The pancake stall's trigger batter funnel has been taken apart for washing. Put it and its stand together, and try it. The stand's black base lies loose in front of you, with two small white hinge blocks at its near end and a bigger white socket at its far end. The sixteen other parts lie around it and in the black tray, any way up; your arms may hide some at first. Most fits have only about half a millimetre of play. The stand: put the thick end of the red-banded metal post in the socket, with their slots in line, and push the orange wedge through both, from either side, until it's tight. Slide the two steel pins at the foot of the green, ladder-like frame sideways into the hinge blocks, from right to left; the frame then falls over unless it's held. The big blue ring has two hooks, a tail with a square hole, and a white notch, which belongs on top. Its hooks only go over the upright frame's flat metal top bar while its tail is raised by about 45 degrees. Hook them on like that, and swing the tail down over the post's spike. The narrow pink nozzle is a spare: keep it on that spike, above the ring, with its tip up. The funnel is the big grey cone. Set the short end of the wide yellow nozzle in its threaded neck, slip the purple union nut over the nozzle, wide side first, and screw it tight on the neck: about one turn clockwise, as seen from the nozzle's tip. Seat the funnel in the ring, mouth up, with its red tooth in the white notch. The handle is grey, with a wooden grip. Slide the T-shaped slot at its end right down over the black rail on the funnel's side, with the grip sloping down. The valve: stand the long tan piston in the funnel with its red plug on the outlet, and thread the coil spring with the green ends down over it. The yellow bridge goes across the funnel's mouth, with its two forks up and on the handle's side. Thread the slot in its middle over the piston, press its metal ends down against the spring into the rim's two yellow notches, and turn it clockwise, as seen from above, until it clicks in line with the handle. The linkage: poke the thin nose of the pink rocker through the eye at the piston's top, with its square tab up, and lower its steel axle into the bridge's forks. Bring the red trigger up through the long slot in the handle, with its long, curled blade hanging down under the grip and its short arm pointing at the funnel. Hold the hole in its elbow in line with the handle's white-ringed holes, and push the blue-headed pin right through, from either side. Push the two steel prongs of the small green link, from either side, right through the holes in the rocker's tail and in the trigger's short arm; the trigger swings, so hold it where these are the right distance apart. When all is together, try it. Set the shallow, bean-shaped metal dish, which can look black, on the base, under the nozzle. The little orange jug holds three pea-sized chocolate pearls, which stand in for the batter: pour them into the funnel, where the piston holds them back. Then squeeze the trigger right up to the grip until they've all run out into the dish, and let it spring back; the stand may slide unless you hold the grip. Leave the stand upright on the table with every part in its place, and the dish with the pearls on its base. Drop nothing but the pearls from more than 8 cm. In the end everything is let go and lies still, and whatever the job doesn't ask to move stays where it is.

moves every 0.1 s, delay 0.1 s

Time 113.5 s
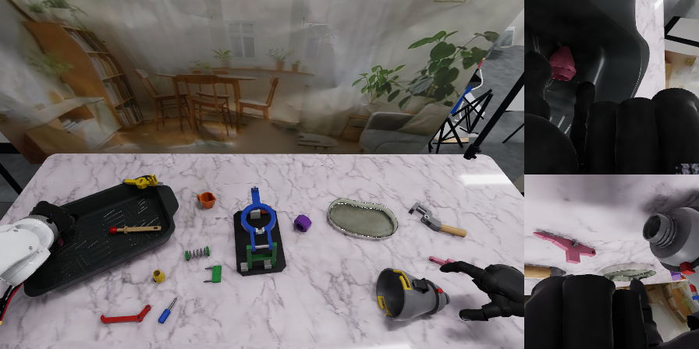C548 R610664307432573500500500400075e621573223 L363669344470595492471499596034e379574250

R494514501 L495507499
R494516501 L494507500
R492515500 L495507500
R495512500 L497505500
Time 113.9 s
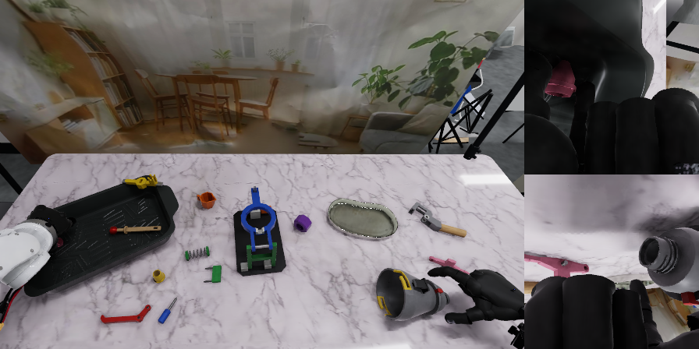C548 R607670307432573500500500400075e619579223 L360672344470595491471500596034e380576251

R496511500 L498503500
R495511499 L498503500
R498506500
R499504500 L502501501501500500491
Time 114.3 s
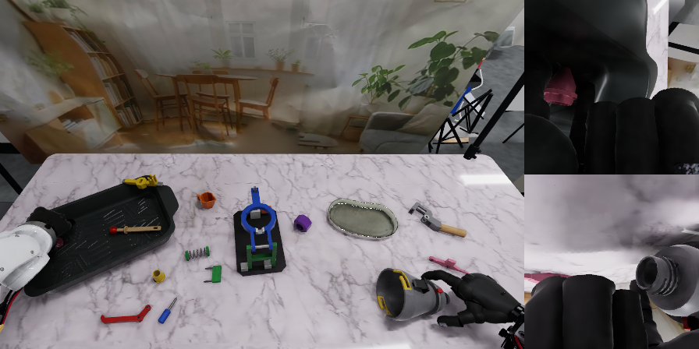C548 R605674307432573500499500400075e617582223 L360673344470595491471500596034e381577252

R498505500 L505501502501500500491
R496502500500500499490 L506502502500500499477
R496497500501500499490 L506502502500500499481
R496495499500500500475 L503501501500500500492
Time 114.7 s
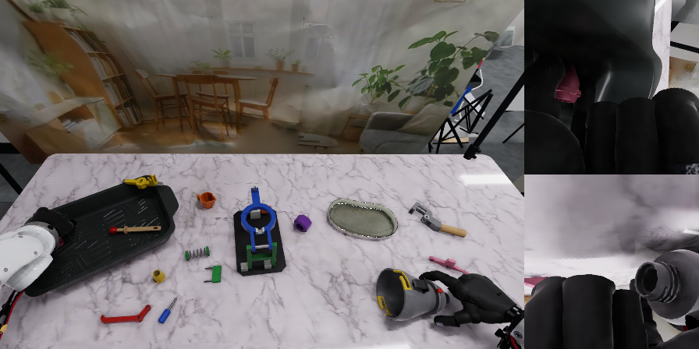C548 R604675307433574500499500400067e617583223 L361674344470595492471499596021e381577252

R497495499500500500480 L502501501500500500492
R499497500500500500491 L501501500500500500492
R499498500500500500491
R500498501500500500491
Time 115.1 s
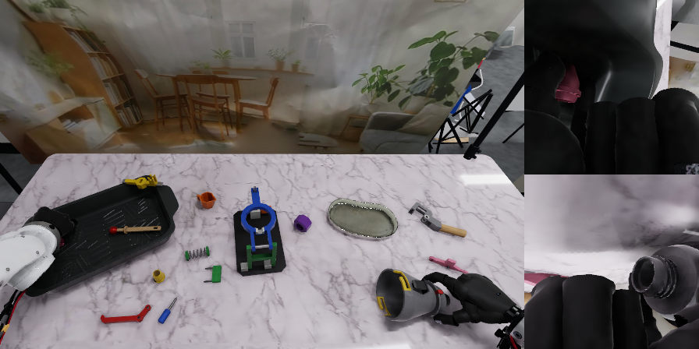C548 R603674307432574500499500400059e618581222 L361674345470595492470499596021e382577252

R500498501
R501498501
R501498501
R501498501
R501498501
R501498501
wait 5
R497491500502499498490 L500491500
R495483500503498496490 L500481500
R487480500505495491490 L499467502
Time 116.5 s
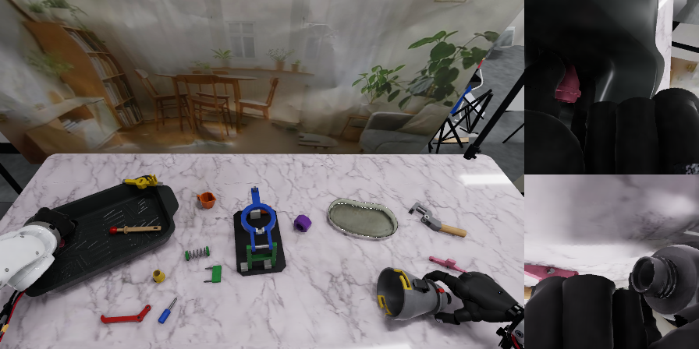C548 R603670307435576502500502400059e620576222 L362672343470595490471500596020e380576251

R480481499506493487490 L499459504
R476481498507492486490 L500472505
R476482497508492486490 L500487505
R476482497508492486490 L499496502
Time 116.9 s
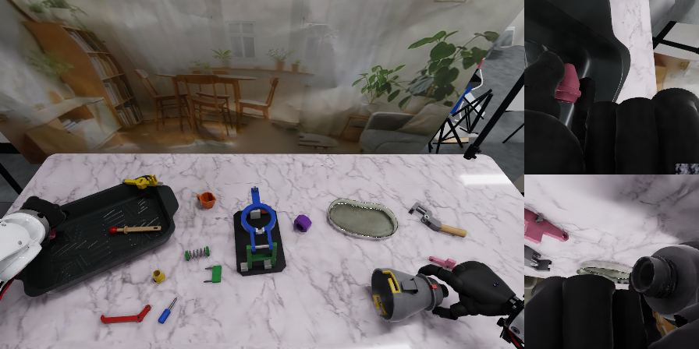C548 R596661308452588506511513401059e623563224 L362662344470595491471500596020e377571248

R476483497507492485490 L498496502
R476484496507492485490 L498496502
R477485496507492486490 L498497502
R478486496507492486490 L498497502
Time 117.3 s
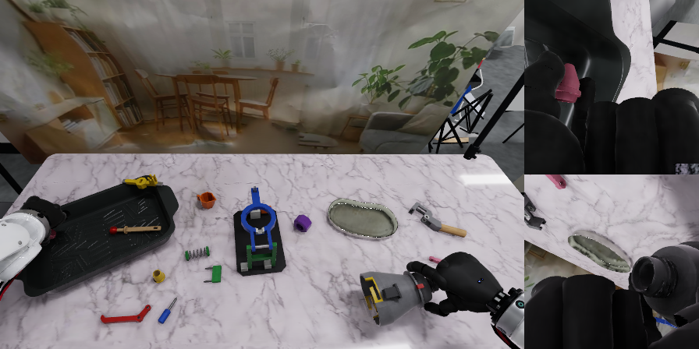C548 R588654308472595513525520405059e624552227 L362662344470595491471500596020e377571248

R478486497507493485490 L498497502
R477486497507493485490 L498497502
R477486497507493486490 L498497502
R479487498508493486490 L499498501
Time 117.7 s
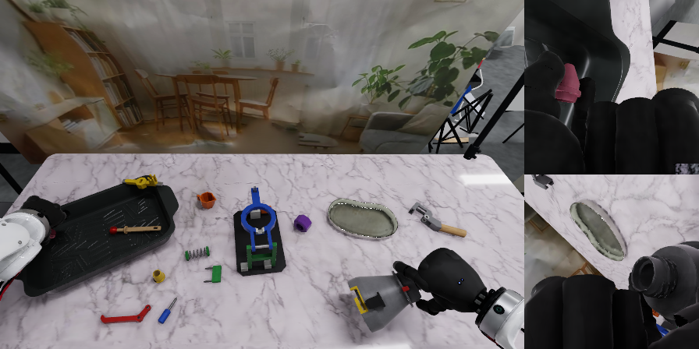C548 R580648308492597522540523411059e624546230 L362662344470595491471500596020e377571248

R479487499508493485490 L499499501
R479489500508493485490
R478489500508493486490
R479490500508493486490
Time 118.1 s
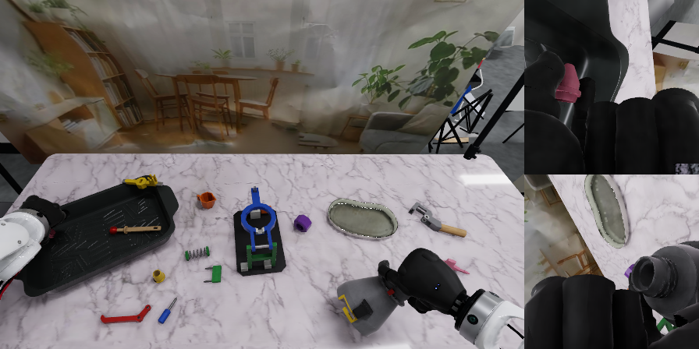C548 R573643308512594534555522419059e624545231 L362662344470595491471500596020e377571248

R478491500508493487490
R479493500508494487490
R479494499508494486490
R479495500508494486490
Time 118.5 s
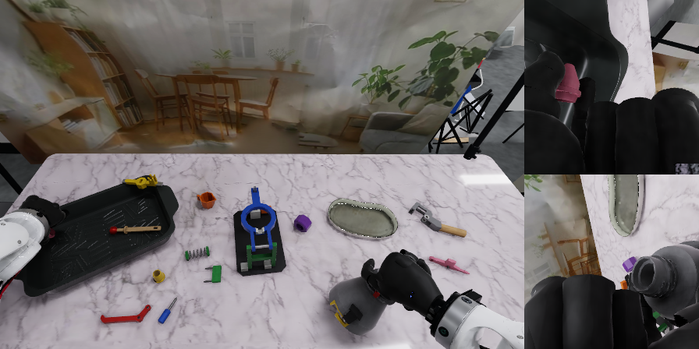C548 R565640308527584547568518429059e624550228 L362662344470595491471499596020e377571248

R479496500508494487490
R480497500508494487490
R480499500508494486490
R488499501505497493490
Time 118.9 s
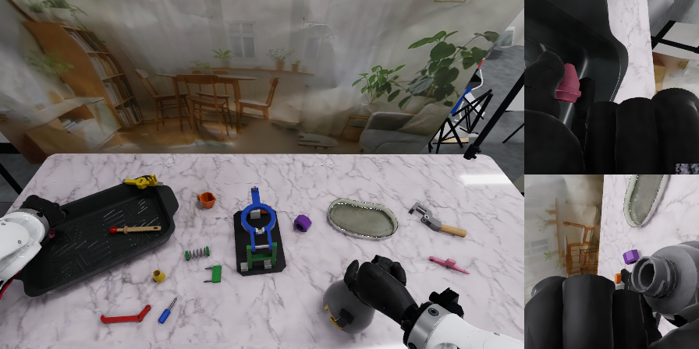C548 R557639308539570560578509438059e624562223 L362662344470595492471499596020e377571248

R490500500504498494490e497516497
R489500501506496491490
R486502499505496492490
R492501499502499496490
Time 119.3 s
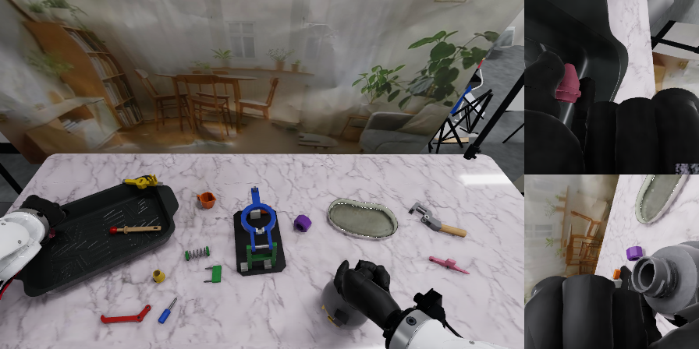C548 R552639308543561566582504443059e622570220 L362662344470595492471499596020e377571248

R495501500502499497490
R493500501503498495490
R492501500503498495490
R493501500503498495490
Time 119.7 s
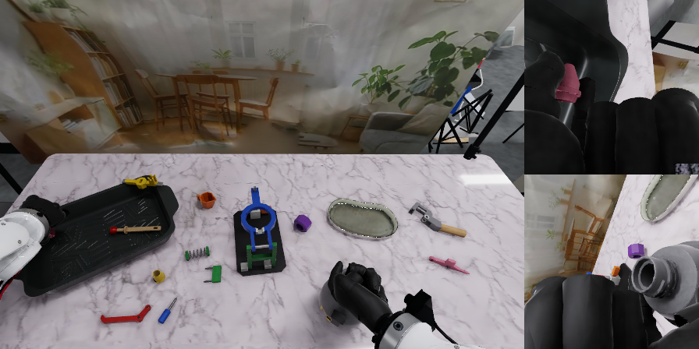C548 R549639309545556570584501445059e620574219 L362662344470595492471499596020e377571248

R493501500503498495490
R495501500502499497490
R498501500
hold
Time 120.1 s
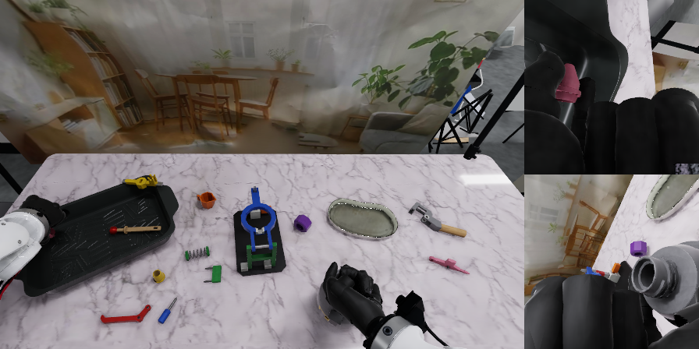C548 R548640308546552572585498447059e619577218 L362662344470595492471499596020e377571248

hold
hold
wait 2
R500503500
R500506500500499500490
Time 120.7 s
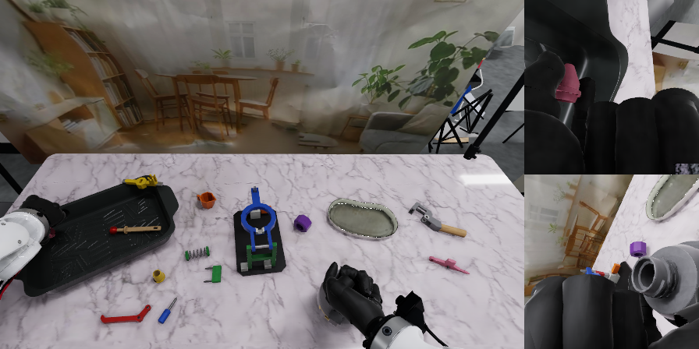C548 R548640309546552572585498447059e619578218 L362662344470595492471499596020e377571248

R500505500
R499504500
R498505500
R499505500
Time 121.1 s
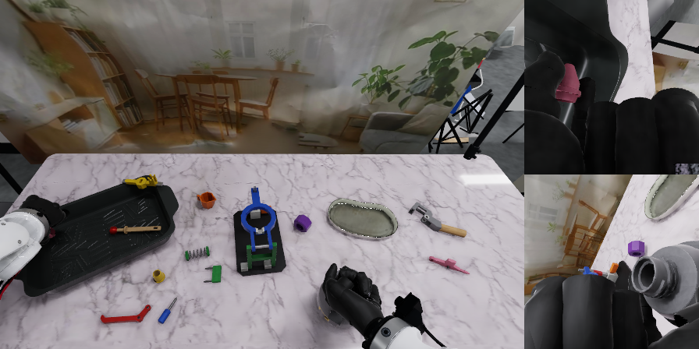C548 R547642309546552572585498448059e619579218 L362662344470595492471499596020e377571248

R500505500499499500490
R499506500
R500505500
R500505500
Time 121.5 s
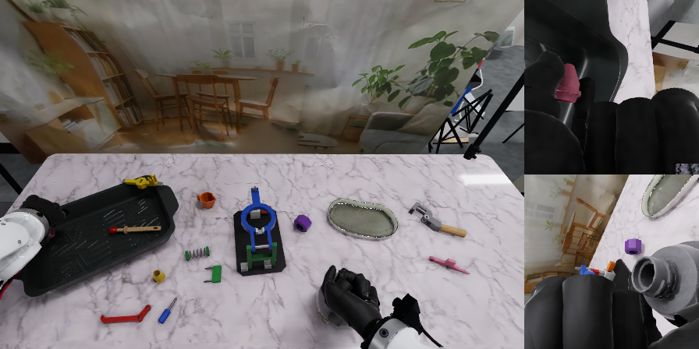C548 R548644309545552572585497448059e618580218 L362662344470595492471499596020e377571248

R499506500
R499505500
hold
hold
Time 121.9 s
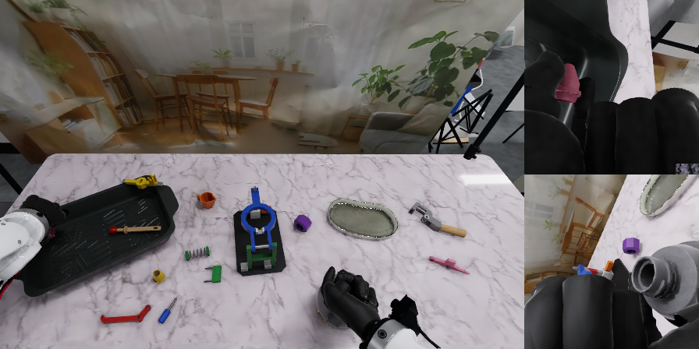C548 R547646309545552572585498448059e618581218 L362662344470595492471499596020e377571248

hold
hold
R500500499500499501514
R500500499500499501510
hold
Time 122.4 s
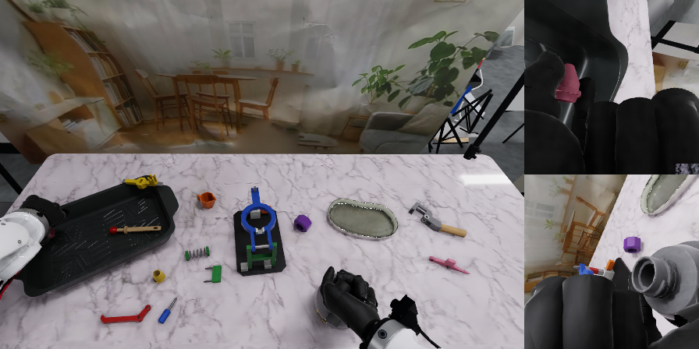C548 R547646309544553573586499449063e618581218 L362662344470595492471499596020e377571248

hold
hold
hold
R501499502500501500511
R502497503500501500511
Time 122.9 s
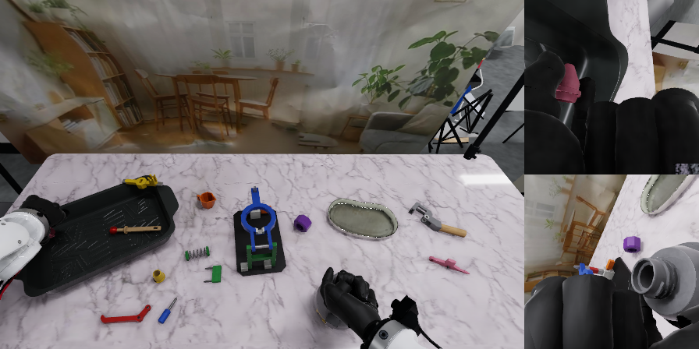C548 R547646309544553572586498449067e618580218 L362662344470595492471499596020e377571248

R502495504500500499506
R502493505
R495492495
R490493487
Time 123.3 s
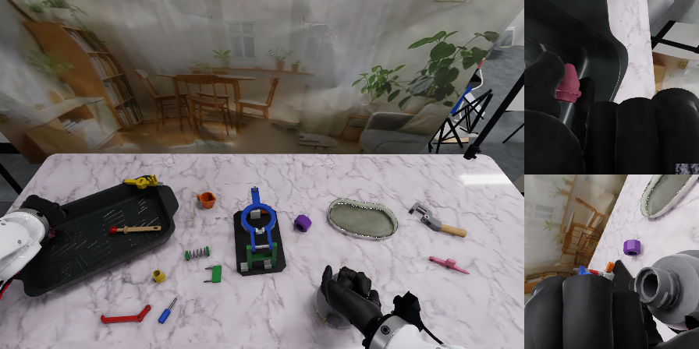C548 R548644310545552572586498448072e618580218 L362662344470595492471499596020e377571248

R488495483
R493498489
R494498491
R495497492
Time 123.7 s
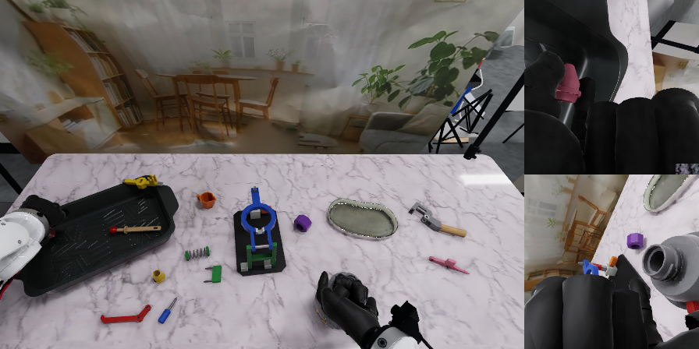C548 R545642305545552572586498448072e618579217 L362662344470595492471499596020e377571248

R494497491
R495497492
R495498493
R495498493
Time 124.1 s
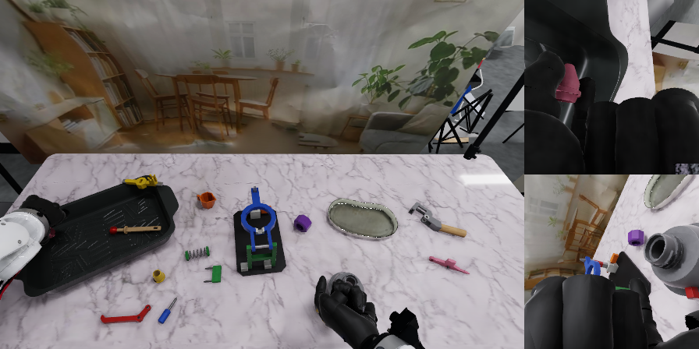C548 R543641302545552573586498449072e618579216 L362662344470595492471499596020e377571248

R495498493
R496498494
R497499497
R498499499
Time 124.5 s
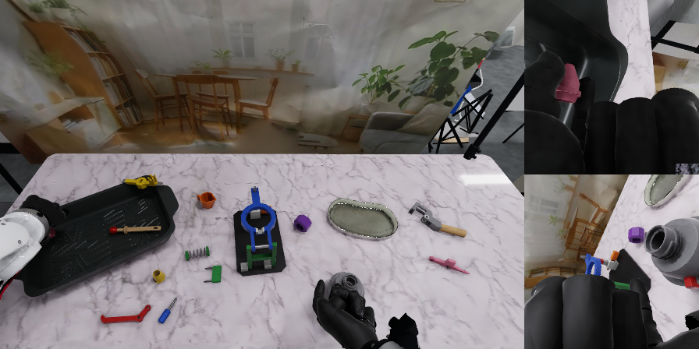C548 R542641300545552572586498449072e618579216 L362662344470595492471499596020e377571248

hold
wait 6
R494492506499506505463 L513496498502503506490
R489484513497511510463 L526491497505506513490
R485477517497513513488 L537493494505508514490
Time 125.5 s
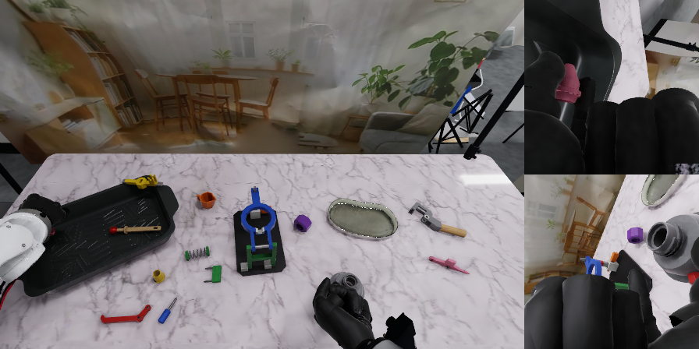C548 R540639302547558567581502442035e616584215 L365659345460592497475492596020e377571248

R486477518497513513500 L537495493505508514490
R484480518497512513500 L536495493505508514490
R483481518497512513500 L536495493505508515490
R482484518496511513500 L535495493505508515490
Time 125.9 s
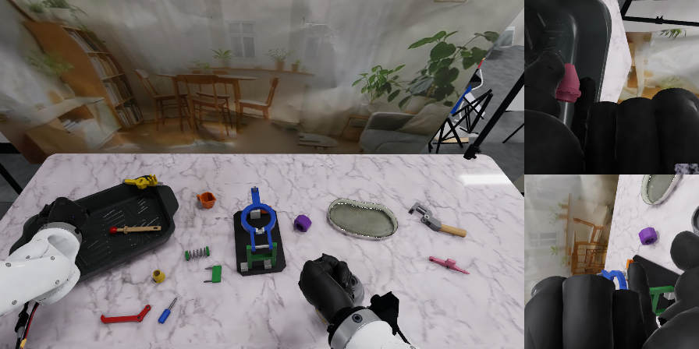C548 R533632308546570554568511428035e606598215 L378655343440579510489479597020e379573250

R481485518495511514500 L536495493505508514490
R480487519495510514500 L535495493505508514490
R479489519495509514500e464528517 L534495493504508515490
R478490518494509514500 L533495493504507515490
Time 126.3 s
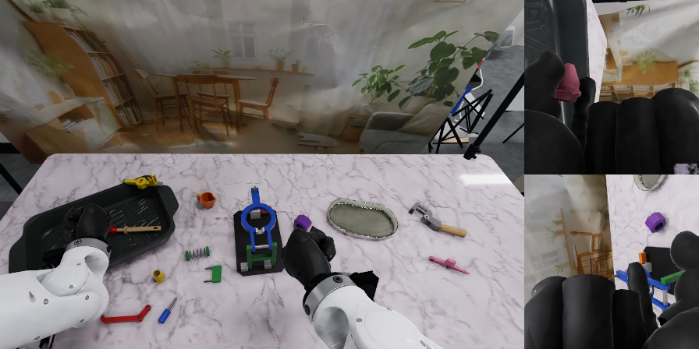C548 R525627315537583541554517418035e591611218 L392650342426562525506469595020e382577253

R476490518493508514500 L533496492505507515490e511518504
R473492517493507515500 L533496493505508515490e511519503
R473492518493506515500 L531496492504507515490
R471493517491504515500 L530494494505507515490
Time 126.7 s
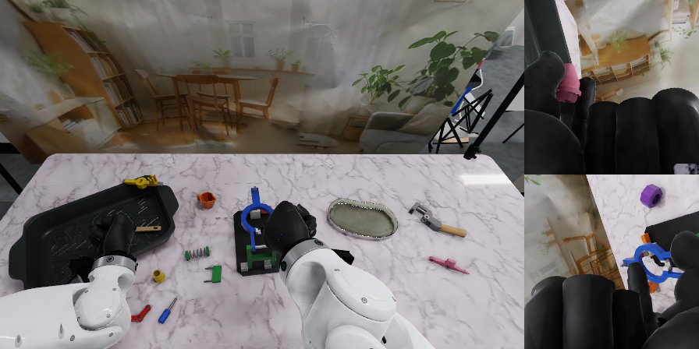C548 R513623321521593529542518411035e574619226 L406646340417542538524465590020e387583256

R470492517491504514500 L530495493505507515490
R483495511495503508500e480503517 L517499495502504509490
R482496509495501508500e484500517 L517499495502504509490e506512496
R474497511492500511500 L523494495505505513490e508516495
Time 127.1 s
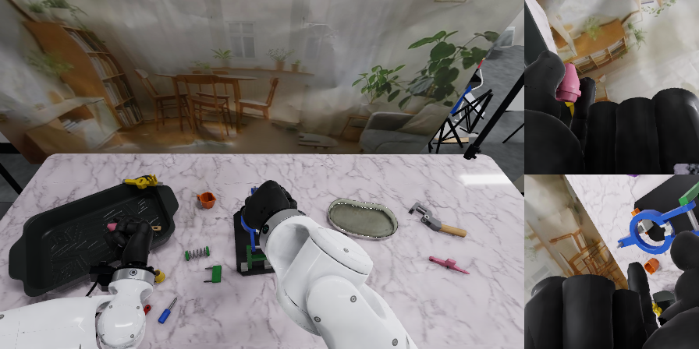C548 R503621325507598518537514408035e561622233 L415644339415524547538464585020e391587258

R479496510494501509500 L518499495503503509490
R480497509493500508500 L516498496503503509490
R471497509491498511500 L521494496504505512490
R477496509493499508500 L519498496502505509490
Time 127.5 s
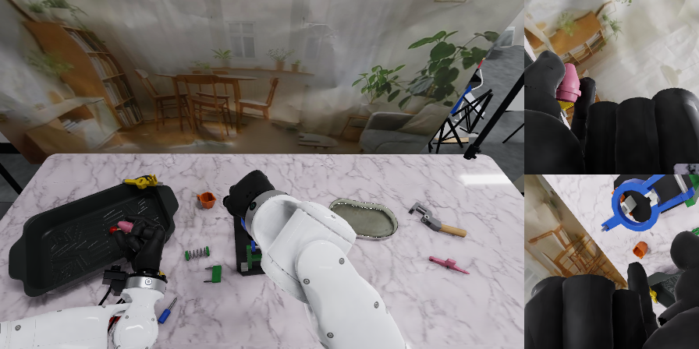C548 R492618328492599507536510407035e552621238 L425641338416507554549466580020e393592257

R478500507492498507500 L518497496503505510490e505510494
R471501507491496509500e484494518 L523494496505506513490e506512494
R477501506493497507500e490495515 L518498496503504509490
R477503506492497506500 L518497497503504509490
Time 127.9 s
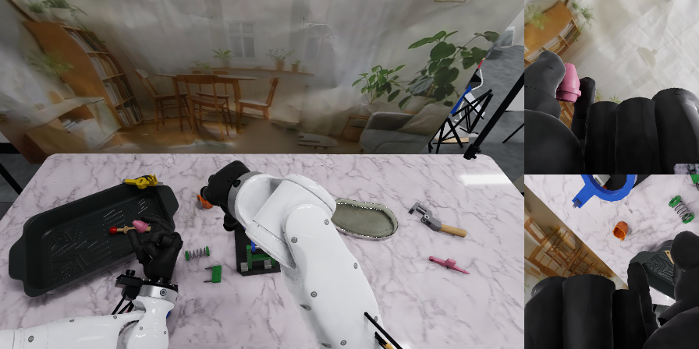C548 R481618331481598496540504408035e544619244 L433639336420492560559469575020e396595257

R469504505490495508500 L522495496504505513490
R475503505492496507500 L519496496503504510490
R491503504497499503500 L520495497504505511490
R499502502e507499505 L527492497506507514490
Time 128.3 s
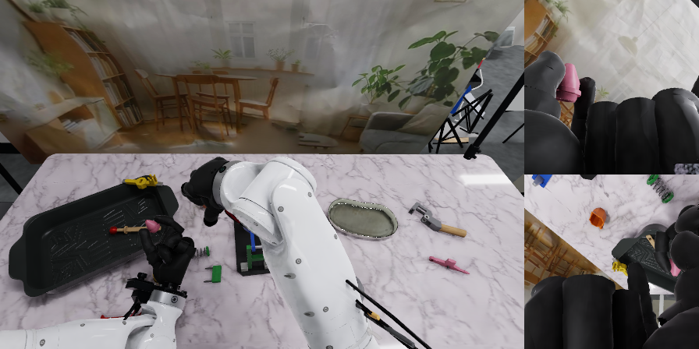C548 R472619332473595486544499410035e539617248 L441636335427476564569475568020e399596259

Re508500505 L531492496506508516490
R501501501 L531492496506507516490
L531492496506507516490e510492520
R501502501 L532492496505508516490e511488524
